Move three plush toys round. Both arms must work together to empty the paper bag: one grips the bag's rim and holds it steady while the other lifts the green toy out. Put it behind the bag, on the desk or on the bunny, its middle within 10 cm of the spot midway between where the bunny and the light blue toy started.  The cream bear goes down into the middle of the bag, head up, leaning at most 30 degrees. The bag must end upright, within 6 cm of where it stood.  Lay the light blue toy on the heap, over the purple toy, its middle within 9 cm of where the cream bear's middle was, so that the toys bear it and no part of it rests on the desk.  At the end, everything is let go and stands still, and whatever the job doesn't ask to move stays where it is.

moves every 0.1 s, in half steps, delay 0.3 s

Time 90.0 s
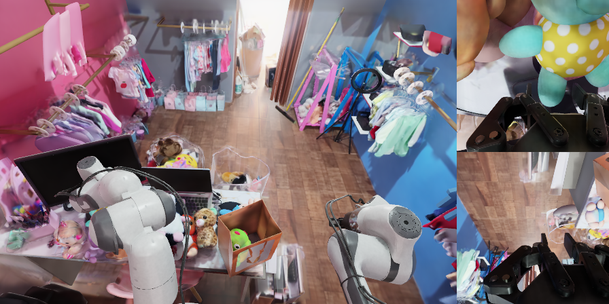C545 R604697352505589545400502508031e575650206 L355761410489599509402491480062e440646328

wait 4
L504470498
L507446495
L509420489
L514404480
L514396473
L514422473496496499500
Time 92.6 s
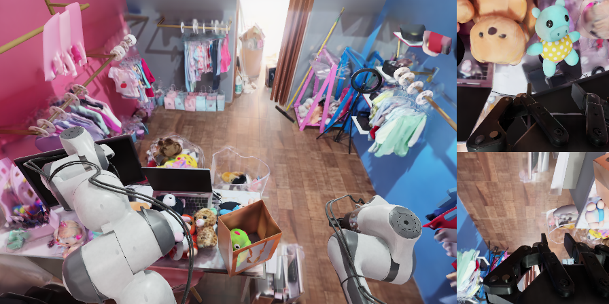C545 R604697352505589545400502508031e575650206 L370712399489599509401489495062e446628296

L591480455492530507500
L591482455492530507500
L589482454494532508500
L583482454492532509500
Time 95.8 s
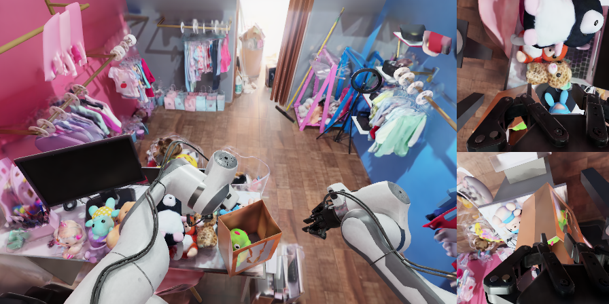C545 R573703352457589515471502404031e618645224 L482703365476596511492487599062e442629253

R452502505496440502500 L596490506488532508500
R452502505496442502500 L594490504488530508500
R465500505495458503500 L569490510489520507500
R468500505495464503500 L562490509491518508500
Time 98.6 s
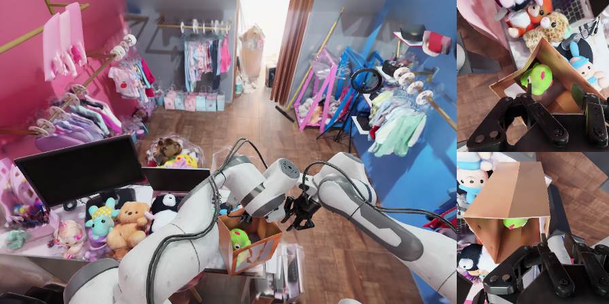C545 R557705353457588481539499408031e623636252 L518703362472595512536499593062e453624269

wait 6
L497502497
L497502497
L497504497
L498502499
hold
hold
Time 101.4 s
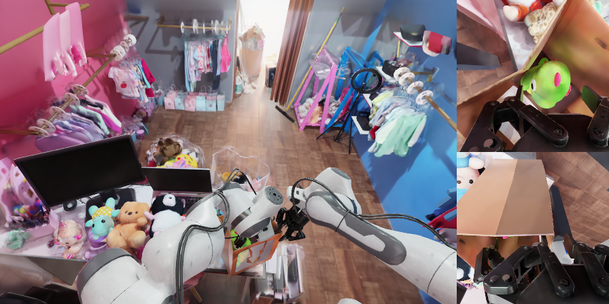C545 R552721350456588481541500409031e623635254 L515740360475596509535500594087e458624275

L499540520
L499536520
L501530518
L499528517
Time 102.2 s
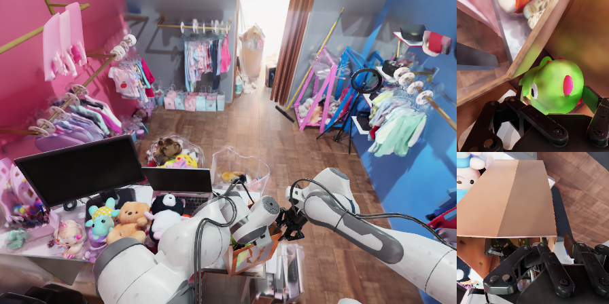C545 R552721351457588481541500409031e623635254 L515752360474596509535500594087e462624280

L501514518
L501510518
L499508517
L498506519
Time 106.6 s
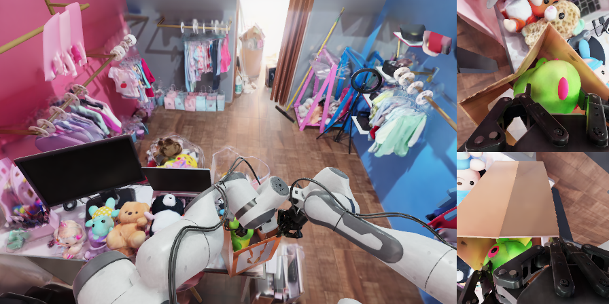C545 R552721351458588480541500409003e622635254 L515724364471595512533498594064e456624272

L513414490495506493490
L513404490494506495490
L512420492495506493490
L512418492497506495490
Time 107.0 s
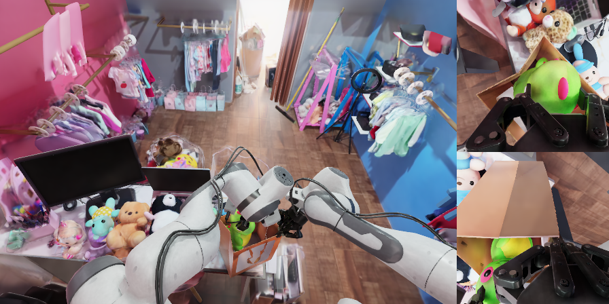C545 R552721351458588480541500409003e622635255 L515712364471595512533498594064e454624270

L512414492497506495490
L512406492495506496490
L513422493495506496490
L514418496497506495490
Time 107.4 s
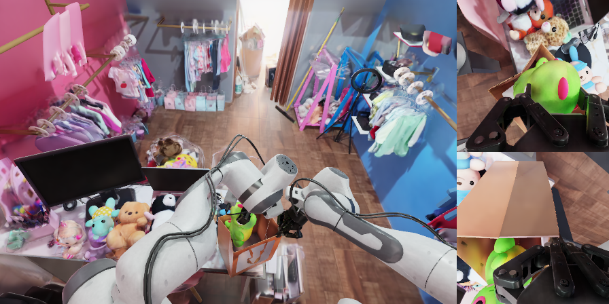C545 R552721351458588480541500409003e622635255 L515700364471595512533498594064e452624269

L514416499495504493490
L514406501494504495490
L514426501494504495490
L515442533495500496490
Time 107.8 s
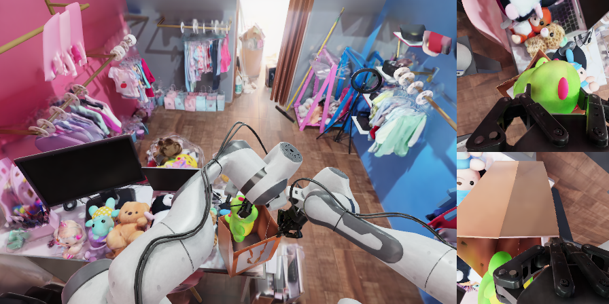C545 R552721351458588480541500409003e622635255 L515687364471595512532498595064e452624269

L513460560495492496490
L511468581494488498490
L508480599494484498490
L508490607496482499490
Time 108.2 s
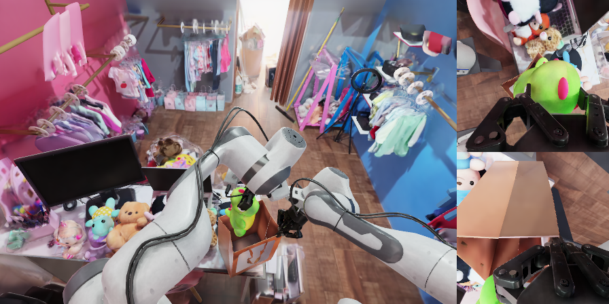C545 R552721351458588480541500409003e622635255 L515676364472595512531497595064e454624270

L508498607496480499490
L510500608497478500490
L510500608498478499490
L510498606498478499490
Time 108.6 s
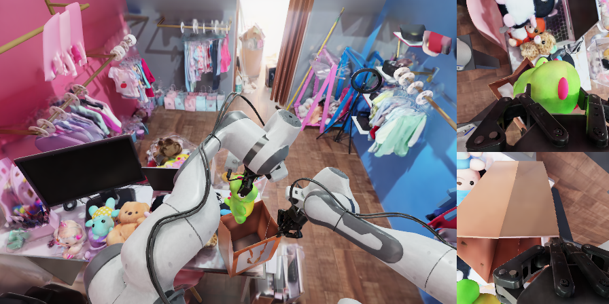C545 R552721351458588480541500409003e622635255 L514673379471595508521498598064e461624280

L510498606498478499490
L510500606500476497490
L512500605500476497490
L514510604500478497490
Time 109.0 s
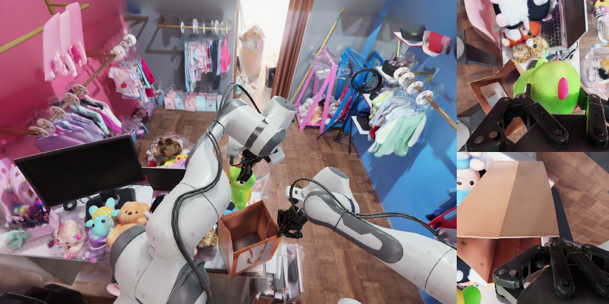C545 R552721351458588480541500409003e622635255 L513674391470595505511498599064e468626290

L514518604500478497490
L515524602498480496490
L514536597498482496490
L514546594500484497490
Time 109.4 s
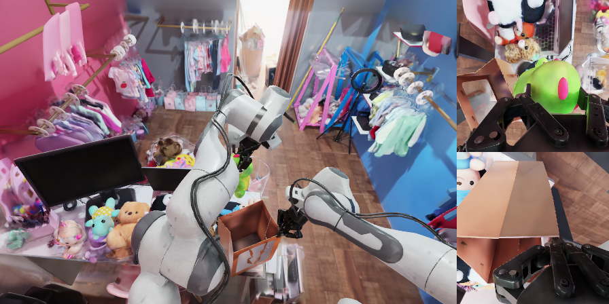C545 R552721351458588480541500409003e622635255 L511676407468595502498497600064e476632304

L515552587500484497490
L515562577501486496490
L514570568501490496490
L514572563503492497490
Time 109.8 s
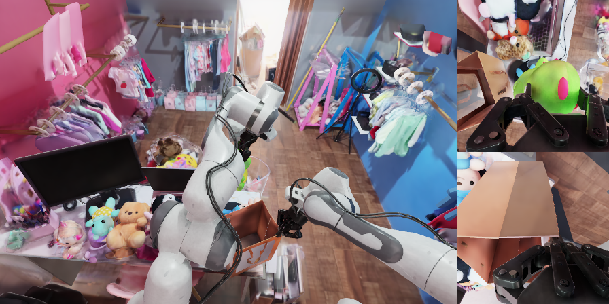C545 R552721351458588480541500409003e622635255 L511682418468595498489498599064e481638315

L514578555504496495490
L515584548505498494490
L516586541505498494490
L512590533504500495490
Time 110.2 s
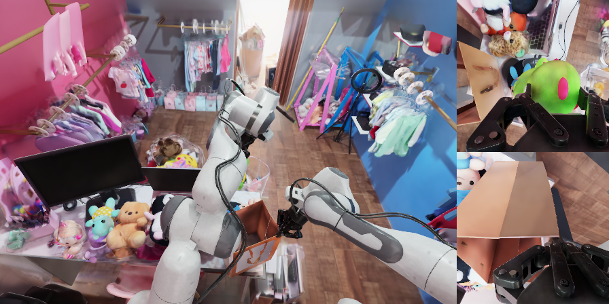C545 R552721351458588480541499409003e622635255 L510693427468594495483499599064e484645323

L510594526504500495490
L508594522504500495490
L506596521505500494490
L506598518503502493490
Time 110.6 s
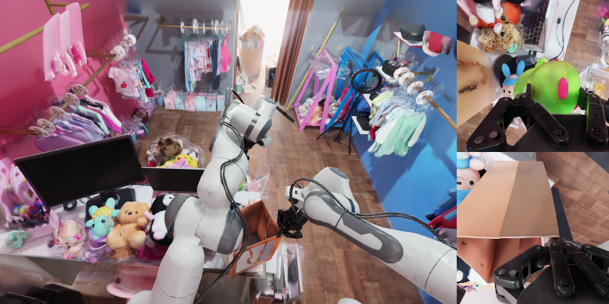C545 R552721351458588480541499409003e622635255 L511706432468594495482499598064e486648327

L505596517502502494490
L504596514502500494490
L506598512504500495490
L507596511505500494490
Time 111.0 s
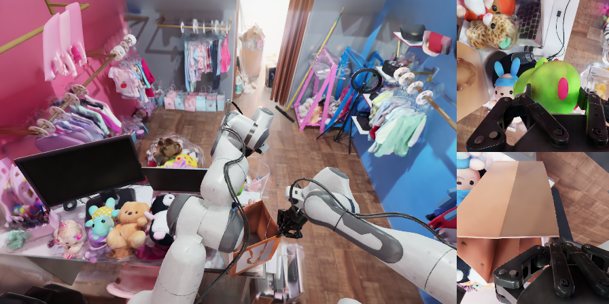C545 R552721351457588480541500409003e622635255 L511720435468594495482499598064e487650328

L507594508505500494490
L506586505504500495490
L506574502504502495490
L507560503504502495490
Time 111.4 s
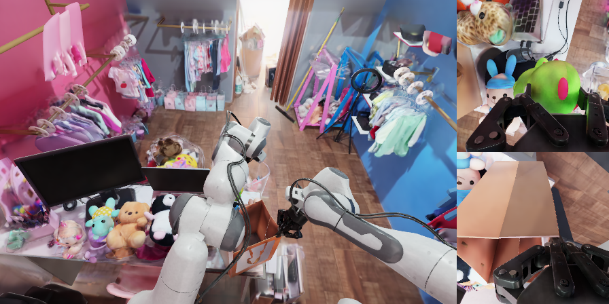C545 R552721351457588480541500409003e622635254 L510737437468595495482499598064e488653330

L509544502504500495490
L509534502505500494490
L509528502505500494490
L507526503505500494490
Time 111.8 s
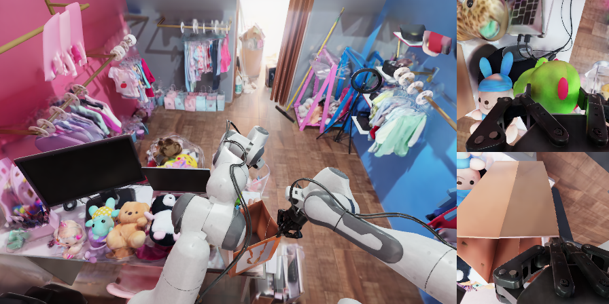C545 R552721351457588480541500409003e622635254 L510747437468594495482499598064e488655332

L506524502504500495490
L507524503
L507524503504500495490
L507524503504502495490
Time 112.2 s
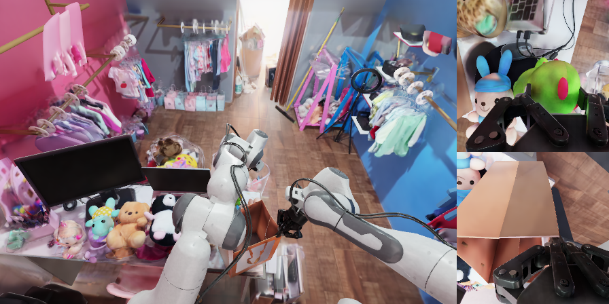C545 R552721351457588480541500409003e622635254 L510750437468595495482499598064e489656332

L507518503504502495490
L507512503504500495490
L507506503504500495490
L507504503504500495490
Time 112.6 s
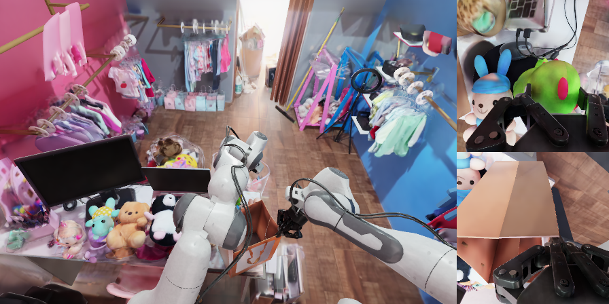C545 R552721351457588480541500409003e622635254 L510753437468595495482499598064e489657333

L507502503504500495490
L509502505504502495490
L506502502
L504502498
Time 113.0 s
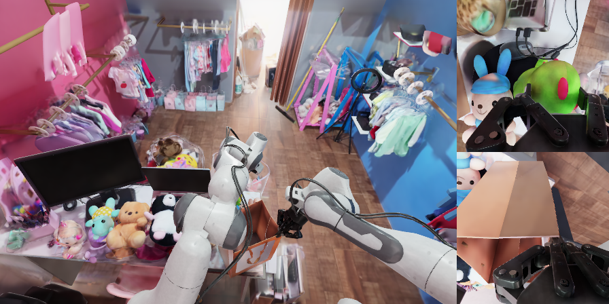C545 R552721351457588480541500409003e622635254 L510754437468595495481499598064e489657333

L503500497
L501498496
L501496496
L500496497
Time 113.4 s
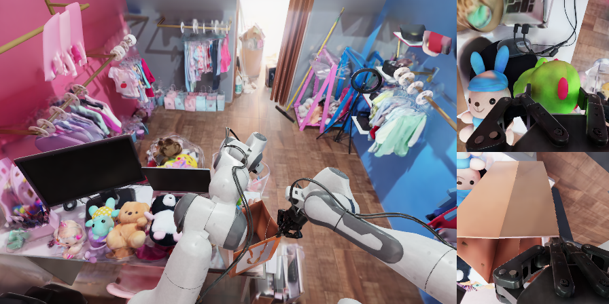C545 R552721351457588480541500409003e622635254 L511755438469595496481498598064e490657333

L498496496
L498496496
L500496497
L498498499
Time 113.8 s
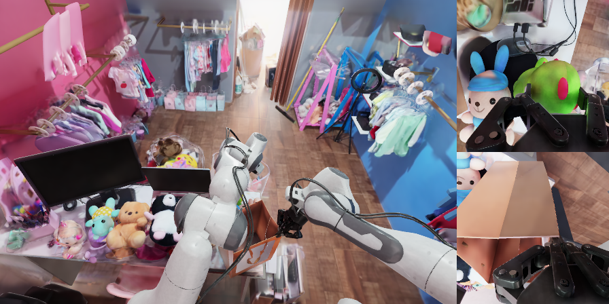C545 R552721351457588480541500409003e622635254 L511755438470595497482498598064e490657332

hold
hold
hold
R501500498500500500529 L500500500500498500523
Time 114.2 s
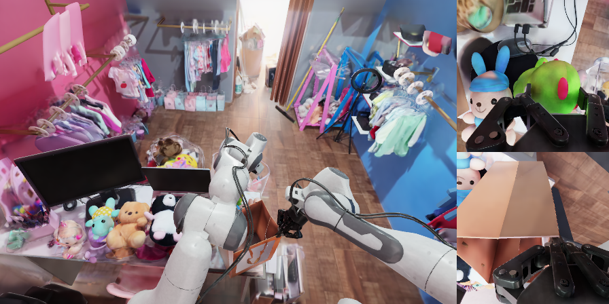C545 R552721351457588480541500409003e622635254 L511755437470595496482498598064e489656332

R500500500500500500529 L500500500500498500523
R500500500500500500528 L500500500500498500523
R500500500500500500523 L500500500500498500517
R500500500500500500515 L500500500500498500508
R500500500500500500506
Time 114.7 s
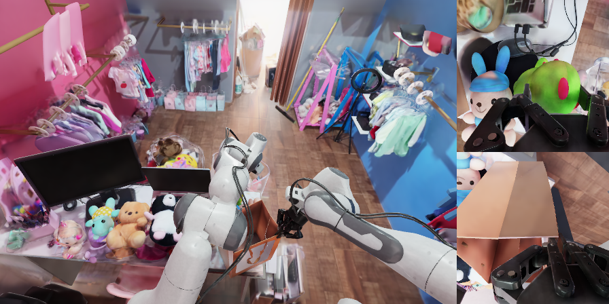C545 R552721351457588480541500409013e622635254 L511755437470595496482498598074e489656332

hold
hold
hold
hold
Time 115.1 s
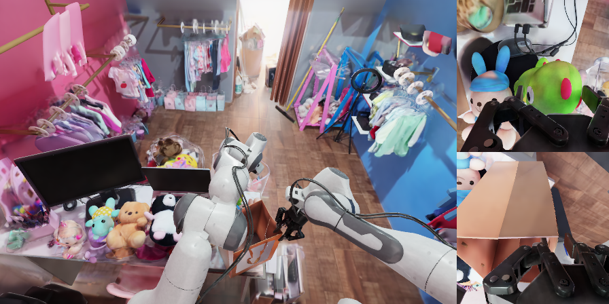C545 R552721351457588480541500409032e622635254 L511754437470595496482498598087e489656332

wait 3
R512478504 L507476501
R522456510 L516452503
R545422518 L524410499502498501500
R562396525 L531374497502496501500
R568406527 L519370482503488503500
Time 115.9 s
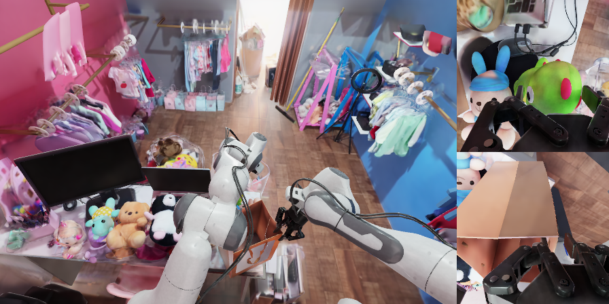C545 R552721351457588481541500409032e623635254 L511754437470595496482498598087e489655332

R568430524 L501380473503480503500
R565456522 L488398464503474503500
R550478515 L484432472502478501500
R551488516498498493500 L481438469503478503500
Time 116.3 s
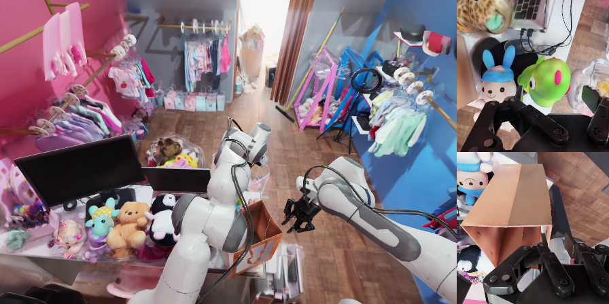C545 R559708354455587481540501408032e624636252 L514738436470595497478497597087e489652329

R557494515498498493500 L479438462502474504500
R566494520498498493500 L475430454502470504500
R557496518498498493500 L481442459503476503500
R560496518498498493500 L474440456503476503500
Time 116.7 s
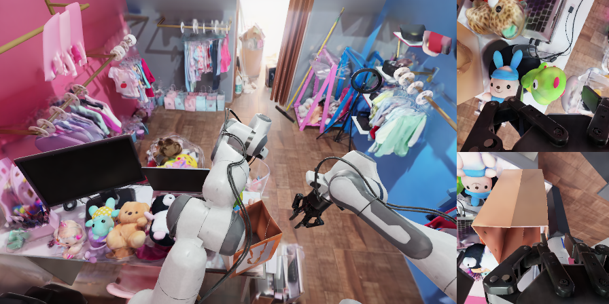C545 R566704355455587482540502408032e624637251 L511725433470595495466494594087e487648325

R563496520498498493500 L465440451503472503500
R570496521498498493500 L457436445505468504500
R582494525498498493500 L448436443506464502500
R594492527496498492500 L440440441506464502500
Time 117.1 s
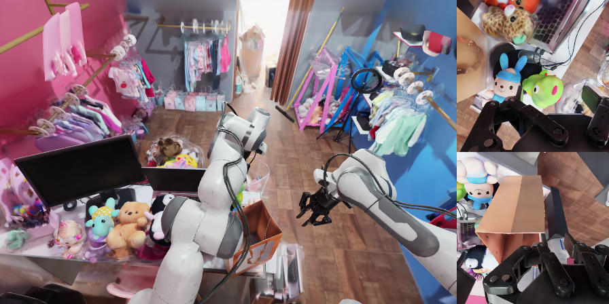C545 R573703357454587482540502408032e625637252 L507714427470595492452492587087e484643320

R575494522496498492500 L454458452503474503500
R565494522496498492500 L445470453503474503500
R556496520498496490500 L437478454505470504500
R553496520498496490500 L428480452505468507500
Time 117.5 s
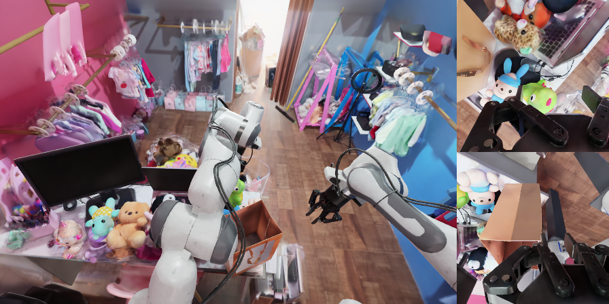C545 R583702359453587482540503408032e625637252 L500706422471595490439490578087e481638316

R540498517496496492500 L418484452505468507500
R527498514496496492500 L411488454506468505500
R517498511496496492500 L410492455508470506500
R511498509496498492500 L409496457508470506500
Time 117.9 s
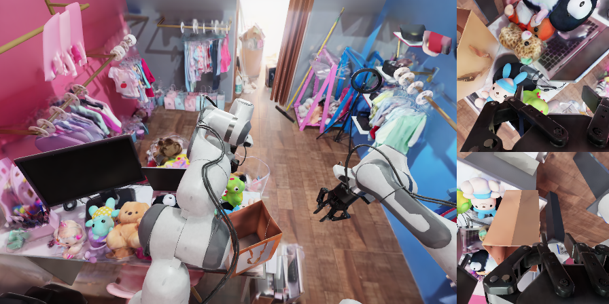C545 R590702361454587483540503408032e625637253 L491702416473595487427488567087e476634311

R512500507496498492500 L409498463509470505500
R512500507496498492500 L413502468511472506500
R509498508495498493500 L410502471512472504500
R506498505 L409502473512472504500
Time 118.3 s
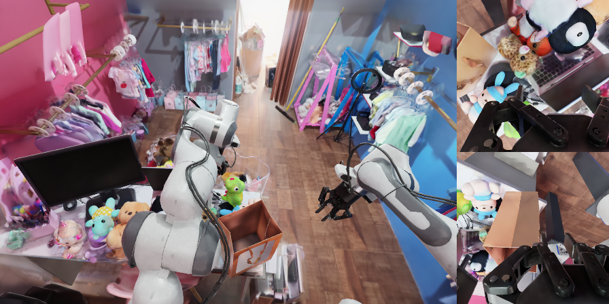C545 R591702362454587483540503408032e624636254 L478701410474595483417486554087e470630305

R505500504 L411502474512472504500
L411500474512472504500
L411500474512472504500
L412500475511472506500
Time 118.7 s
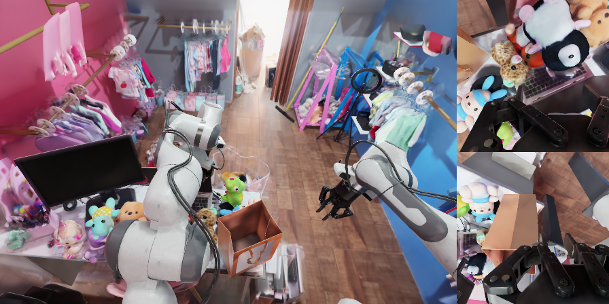C545 R592701363457588480542500409032e624635256 L464702404475595481409484539087e464628300

L411500477512472507500
L410502478512472507500
L411502479512472507500
L408502480513472506500
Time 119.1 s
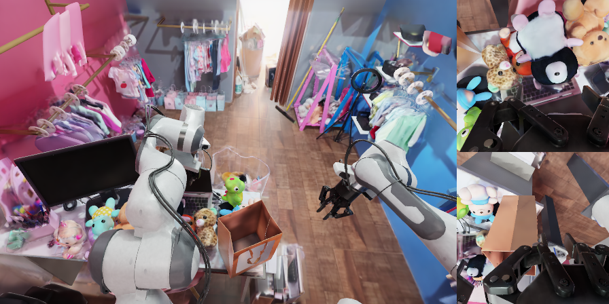C545 R593702363458588480541499409032e623635257 L449702399478595479404482521087e458626294

L407502481513470506500
L410502481512472507500
L409504483512472507500
L409506483512472507500
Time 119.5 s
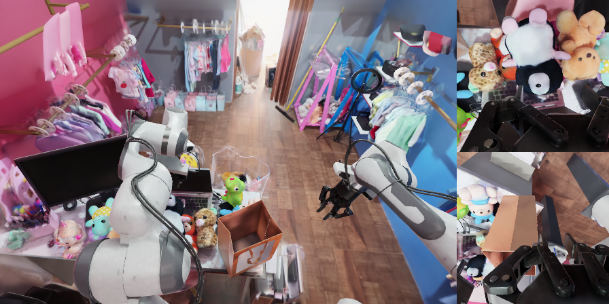C545 R593702363458588480541499409032e623635257 L435703394480595478402480505087e454625291

L409506485512472507500
L406506486511470506500
L406508486511470509500
L406508489511472509500
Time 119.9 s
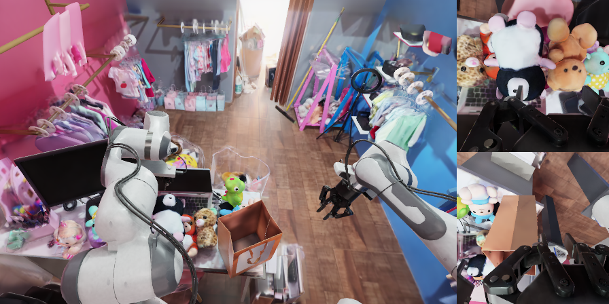C545 R593701363457588480541499409032e623635257 L424705391482596478403479491087e451625288

L406508489511472509500
L404510489511470509500
L405510490511470509500
L404512492509470508500
